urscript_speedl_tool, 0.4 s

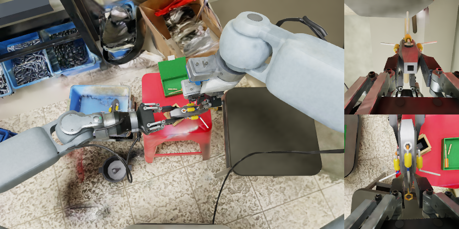R 70 686 249, -20 98 -5, -23 1 97, 15. L 11 719 237, 95 21 22, -22 0 97, 29. Camera 1285, -1 95 31, 100 1 0

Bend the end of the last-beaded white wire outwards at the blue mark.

speedl(in_tool([-0.002, -0.001, -0.097, 0.00, 0.00, 0.00]), a=5) # right
rq_move(215) # right
speedl(in_tool([0.000, 0.000, 0.000, 0.00, 0.00, 0.00]), a=5) # left
rq_move(255) # left
